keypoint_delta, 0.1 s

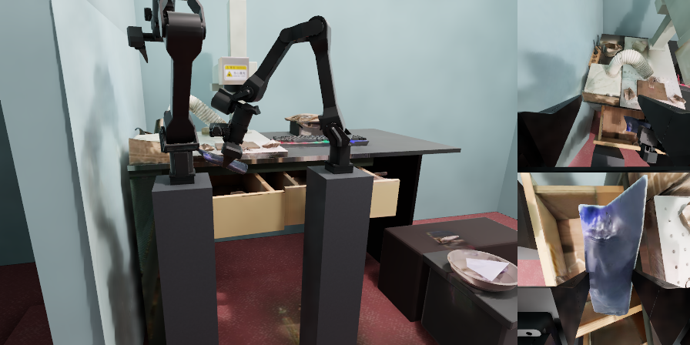R -110 241 1003, -37 91 17, -6 -21 98, 50. L -290 -75 996, -27 73 63, 92 0 39, 85. Camera 237, 0 27 96, 100 0 0

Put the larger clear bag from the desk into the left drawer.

R480532467503494530499511447 L500500500504500502496500498
